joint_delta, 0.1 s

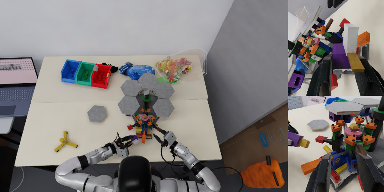R joints 3 -81 10 -33 68 -3 11, 270 -103 155, 65 74 -17, 75 -66 0, 31. L joints -50 84 -69 -40 -20 -4 5, 241 25 134, 50 -83 -24, -66 -19 -73, 24. Camera -16 -21 1102, 47 -2 -88, -1 -100 1

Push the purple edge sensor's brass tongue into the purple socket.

R500500500499500500500499 L550464518508474488597476
